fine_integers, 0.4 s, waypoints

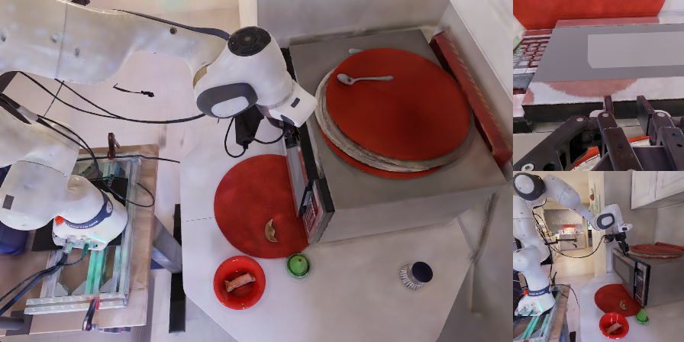R 586 77 324, 32 3 -95, -2 100 2, 28. Camera 459 -368 1028, 3 46 -89, 100 -8 -1
58606,7720,32421,-179,28173,346,2827

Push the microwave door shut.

54853,4493,27921,-61,27981,26,2834
